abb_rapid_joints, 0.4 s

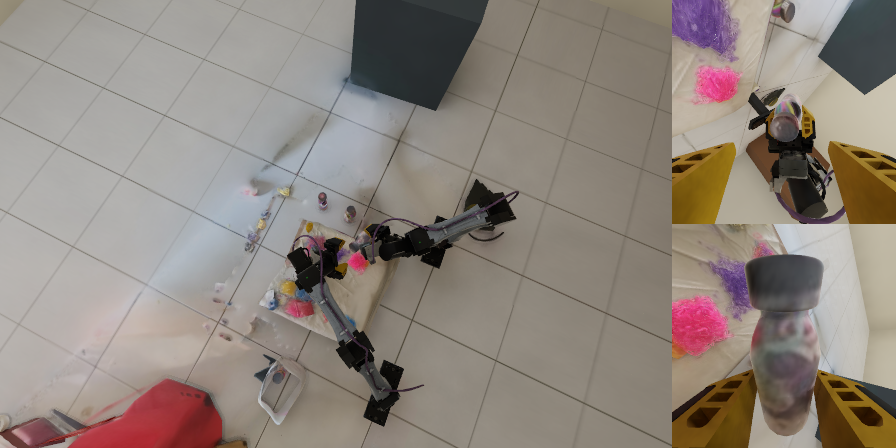R joints 42 68 36 -21 34 -24, 275 -184 113, 75 -8 -66, 52 -54 66, 49. L joints -33 139 130 -73 59 -52, 336 -79 158, -40 -76 -51, 41 -65 65, 87. Camera 292 104 1285, 10 -24 -97, -92 -40 1
T_ROB_R: MoveAbsJ [42.4,68.2,35.9,-20.6,34.4,-24.0], vmax, fine, tool0;
T_ROB_R: g_MoveTo 48.9;
T_ROB_L: MoveAbsJ [-33.4,138.7,130.5,-72.5,58.8,-52.1], vmax, fine, tool0;
T_ROB_L: g_MoveTo 87.2;

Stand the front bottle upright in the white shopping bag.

T_ROB_R: MoveAbsJ [42.9,67.0,35.9,-19.0,34.6,-23.4], vmax, fine, tool0;
T_ROB_R: g_MoveTo 7.2;
T_ROB_L: MoveAbsJ [-36.1,134.4,119.5,-56.3,61.6,-58.1], vmax, fine, tool0;
T_ROB_L: g_MoveTo 92.8;
